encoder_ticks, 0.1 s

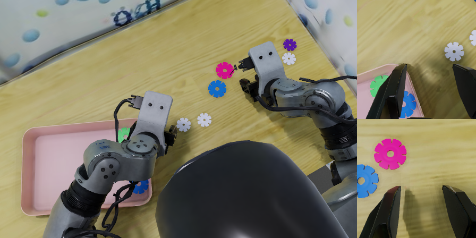R joints -20 -32 -8 -19 63 73 -30, 288 -216 31, 61 -2 -79, -3 -100 0, 41. L joints -50 35 -35 -20 -98 69 58, 262 16 60, 45 -36 -82, -63 -78 0, 51. Camera 87 48 713, 25 -11 -96, -39 -92 0
1818,1680,1958,1830,2762,2881,1708,41,1485,2446,1645,1824,928,2837,2707,51

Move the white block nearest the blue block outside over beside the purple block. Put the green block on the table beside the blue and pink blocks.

1839,1686,1985,1790,2774,2878,1704,41,1509,2483,1676,1800,935,2830,2682,51
